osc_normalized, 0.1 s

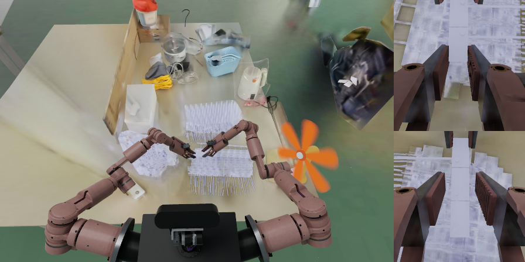R 502 -81 102, -4 58 -81, 100 6 0, 30. L 499 -14 89, 3 -61 -79, -100 -5 0, 18. Camera -138 -23 1267, 57 -1 -82, -2 -100 0

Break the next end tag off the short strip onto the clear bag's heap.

[0.000, -0.003, -0.023, 0.000, 0.000, 0.000, 0.21, 0.001, 0.031, -0.002, 0.000, 0.000, 0.000, 0.77]
